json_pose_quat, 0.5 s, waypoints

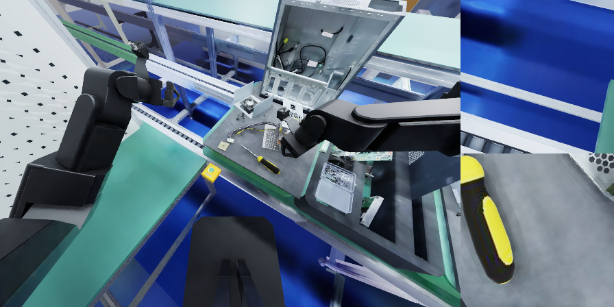R 444 -176 119, 13 4 -99, 53 -85 4, 40. L 613 242 212, 74 -20 -64, -27 -96 0, 93. Base. Camera 218 24 485, 51 -1 -86, 0 -100 0
{"right": {"position": [0.444, -0.176, 0.119], "rotation": [0.000, -0.959, -0.275, -0.069], "gripper": 0.040}, "left": {"position": [0.613, 0.242, 0.212], "rotation": [0.057, 0.896, -0.123, 0.422], "gripper": 0.093}, "base": [0.000, 0.000, 0.000]}

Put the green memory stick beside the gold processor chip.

{"right": {"position": [0.450, -0.299, 0.094], "rotation": [0.000, -0.995, -0.036, -0.091]}, "left": {"rotation": [0.057, 0.897, -0.122, 0.421], "gripper": 0.094}}
